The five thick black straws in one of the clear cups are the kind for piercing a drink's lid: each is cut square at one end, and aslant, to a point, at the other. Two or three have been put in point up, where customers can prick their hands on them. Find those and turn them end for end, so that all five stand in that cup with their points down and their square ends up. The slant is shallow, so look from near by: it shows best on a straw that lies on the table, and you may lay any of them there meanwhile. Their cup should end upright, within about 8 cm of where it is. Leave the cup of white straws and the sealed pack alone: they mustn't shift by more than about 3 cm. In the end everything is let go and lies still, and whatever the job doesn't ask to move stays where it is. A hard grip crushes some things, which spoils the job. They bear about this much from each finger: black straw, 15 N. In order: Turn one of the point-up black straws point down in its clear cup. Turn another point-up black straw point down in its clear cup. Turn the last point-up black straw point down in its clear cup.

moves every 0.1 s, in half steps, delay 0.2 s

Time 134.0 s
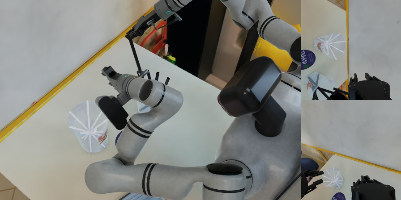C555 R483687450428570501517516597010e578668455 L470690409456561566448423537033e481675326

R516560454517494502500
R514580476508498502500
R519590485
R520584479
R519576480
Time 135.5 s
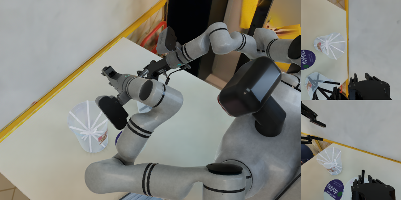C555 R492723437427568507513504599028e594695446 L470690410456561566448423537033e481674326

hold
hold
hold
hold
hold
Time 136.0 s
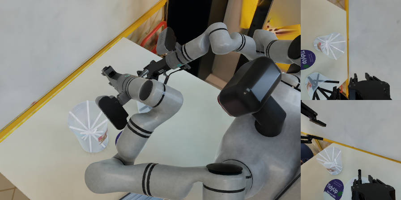C555 R492724436427568507513504599030e594696445 L470690410456561566448423537033e481674326

R509484504
R517470509
R545464527491506509500
R572468542483512514500
R580492552468522520500
R569506546458526528500
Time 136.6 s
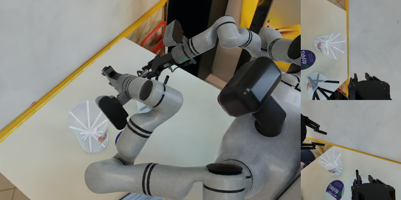C555 R498717440424565506516510598030e600696445 L470690410456561566448423537033e481674326

R560522537452526529500
R551524529449524528500
R530524517461518520500
R512522509475512512500e517520449
R500510500490504506500
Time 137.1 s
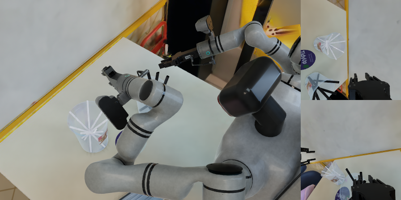C555 R512719449412548502526545585030e627704432 L470690410456561566448423537033e481674326

hold
hold
hold
R500494500497498495500
R501492502495496487500
R498492501494492473500
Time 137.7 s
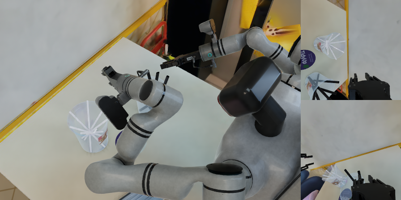C555 R513722450411545501528556578030e628706427 L470690410456561566448423537033e481674326

R497494502490490462500
R491500500497490470500
R487508498501494481500
R494512494500498491500
hold
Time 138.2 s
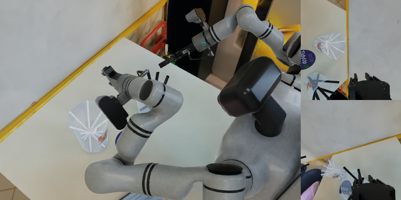C555 R512721450422562493536554576030e620697444 L470690410456561566448423537033e481674326

hold
hold
R502498503496502493500
R502494503493504488500
R499490503491510480500
R499490503486516471500
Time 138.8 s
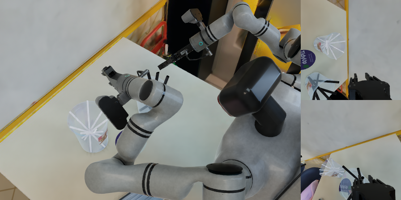C555 R512722450426567491540554574030e616695447 L470690410456561566448423537033e481674326

R494500501493510479500
R489508497498504488500
R495512496499502494500
R496502497
hold
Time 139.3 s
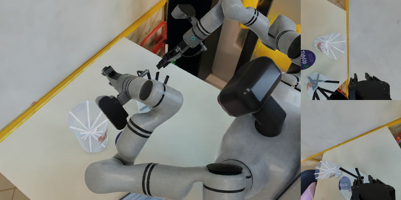C555 R511722450438578492555551566030e606688453 L470690410456561566448423537033e481674326

hold
R495508496
R491518491498500501500
R486530487
R483540486
R485534486
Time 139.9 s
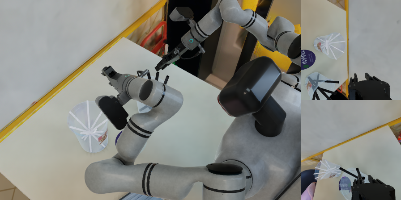C555 R510725449438578492555551566030e605689452 L470690410456561566448423537033e481674326

R487526489
R493514495500502500479
R497508499499502498479
R500502500500500500486
hold
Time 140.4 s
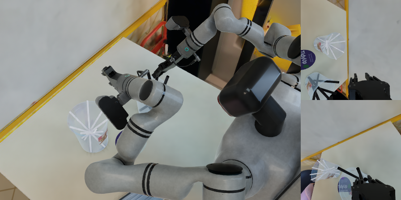C555 R507731446438578492556551565023e604693450 L470690410456561566448423537033e481674326

hold
hold
hold
R502486508 L497498502
R504474516 L490496503503502501500
R510444538 L487494505507510501500
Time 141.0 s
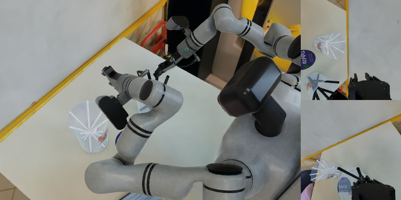C555 R507731446438578492556551565010e604693449 L470690410456561566448423537033e481674326

R518422552 L485496502511514499500
R519404563499502503500 L486498499513514495500
R522402563 L489500497514516497500
R517402559487508510500 L493502492512516498500
R512402550476516518500 L498502488512516498500
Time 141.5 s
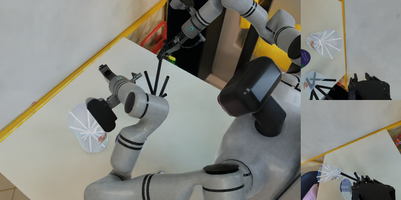C555 R510715456437577491555553564010e604683456 L468688411464555575453420536033e481679316

R506424536465520524500 L503500485514516497500
R499442523457520526500 L504502482514514497500
R488460507451520527500 L506502483514514497500
R479468496449518528500 L510504485514516497500
R470484483447514528500 L511508491514516497500
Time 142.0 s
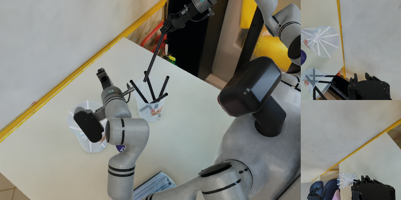C555 R511694466422560482550577538010e608679458 L468688409477545586458416533033e485688302

R462492478446512526500 L511508499515514494500
R452504467447508525500 L506510515510510494500
R445512464451506523500 L502512529507508496500
R455516468465502515500 L504508528504506500500e511518524
R464512477480502509500 L504502519e507514521
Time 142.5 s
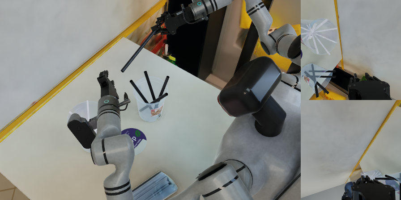C555 R502692461409529471532594493010e606692450 L470689409489536593460413529033e491694295

R480502488493500504500 L500500509
R493500495
hold
hold
hold
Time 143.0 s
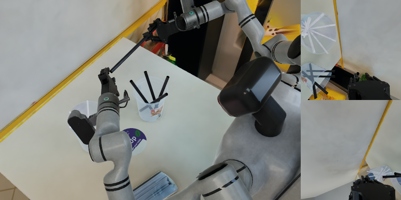C555 R496694457407520468527594481010e602698445 L471690412491535593460413528033e492696299

L504502507
L511502515
L519502526
L522502536
L519502533
L512502525
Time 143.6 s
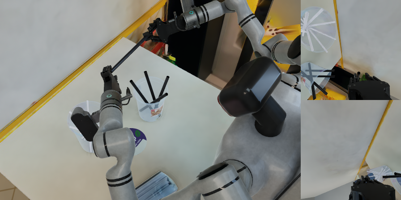C555 R496693457407520468527594481010e602698445 L473691416490535593460413529033e492697301

L503502514500500500475
L502500508502500499475
L501500502502500499483
hold
hold
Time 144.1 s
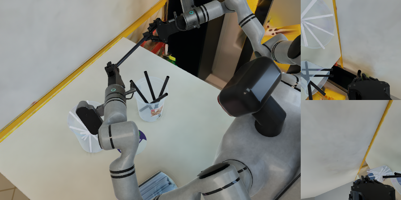C555 R496693457407520468527594481010e602697445 L475691421490534593461412528009e492697305

hold
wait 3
L503498498500500500520
L507498496500500500520
L503504498498500501514
L498510501
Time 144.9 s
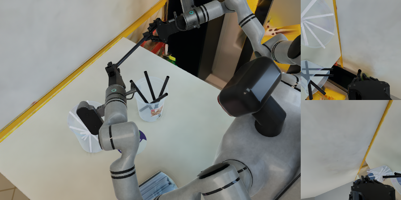C555 R496693457407520468527594481010e602697445 L475691420491534594461412528019e492697305

L489512509
L482514517
L488510516
L496504514
L498500508502500499482
